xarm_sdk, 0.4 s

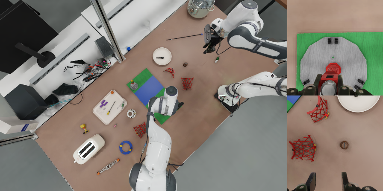R 439 -459 348, -1 13 -99, 69 -72 -10, 42. L 310 5 162, -24 0 -97, 3 100 -1, 24. Camera 409 205 1181, 10 -9 -99, -68 -74 0
right.set_servo_cartesian([438.9, -459.1, 348.0, -174.2, -4.5, 43.5])
right.set_gripper_position(420)
left.set_servo_cartesian([310.1, 4.6, 162.1, -179.4, -13.7, 178.2])
left.set_gripper_position(243)

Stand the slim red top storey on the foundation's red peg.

right.set_servo_cartesian([438.2, -459.2, 348.1, -174.3, -4.5, 43.5])
left.set_servo_cartesian([310.1, 4.6, 159.4, -179.6, -14.0, 178.3])
left.set_gripper_position(59)
